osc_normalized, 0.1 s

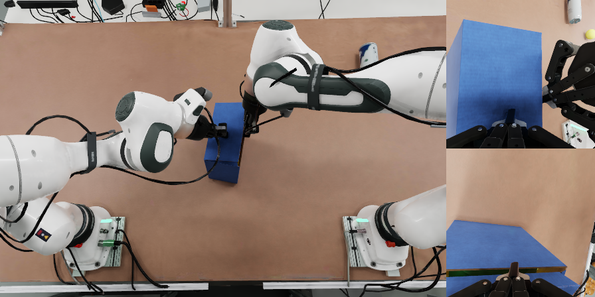R 261 -45 259, -34 14 -93, -94 -5 34, 0. L 253 25 273, 15 -61 -78, -14 -79 59, 0. Camera -81 21 1039, 35 1 -94, 0 -100 -1

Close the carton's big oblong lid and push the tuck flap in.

[0.000, 0.000, 0.000, 0.000, 0.000, 0.000, 1.00, 0.000, 0.000, 0.000, 0.000, 0.000, 0.000, 1.00]
